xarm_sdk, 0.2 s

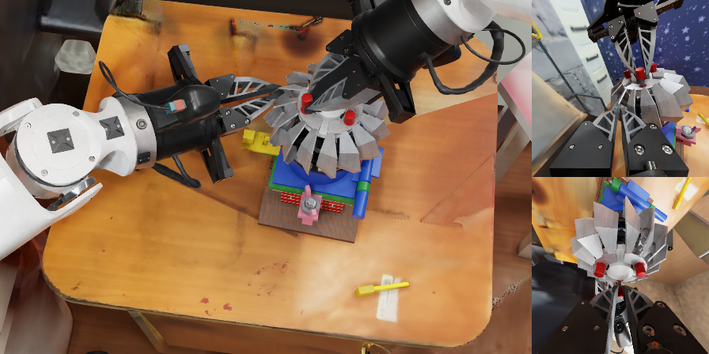R 470 -38 248, -15 65 -75, -98 -22 0, 10. L 501 6 198, 41 -85 -33, -90 -30 -32, 1. Camera 95 19 924, 39 -1 -92, -2 -100 0
right.set_servo_cartesian([470.1, -38.4, 247.8, 180.0, 41.8, -77.3])
right.set_gripper_position(108)
left.set_servo_cartesian([501.5, 5.6, 198.2, -135.6, -62.6, -112.2])
left.set_gripper_position(15)

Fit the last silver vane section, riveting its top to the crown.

right.set_servo_cartesian([470.0, -38.7, 244.1, 180.1, 41.7, -77.2])
right.set_gripper_position(0)
left.set_servo_cartesian([501.5, 5.6, 198.2, -135.7, -62.6, -112.2])
left.set_gripper_position(0)
